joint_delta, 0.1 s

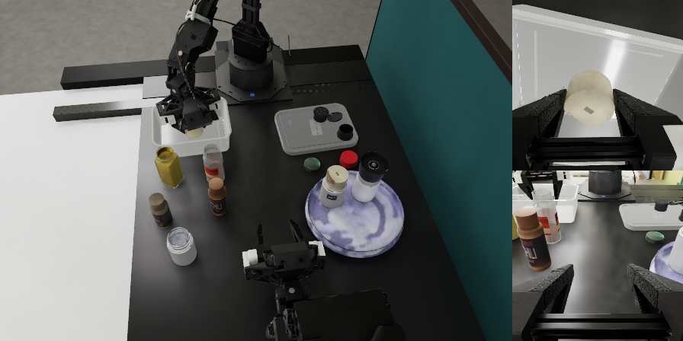R joints 2 10 68 2 -70 -2, -10 -85 91, -2 99 -12, 100 2 2, 58. L joints -39 -3 43 -1 52 -53, -172 257 35, 1 2 -100, -97 -24 -2, 46. Camera -98 -466 815, 7 59 -81, 99 -12 0

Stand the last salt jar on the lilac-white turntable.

R539493518496483506501 L526459454501576486455
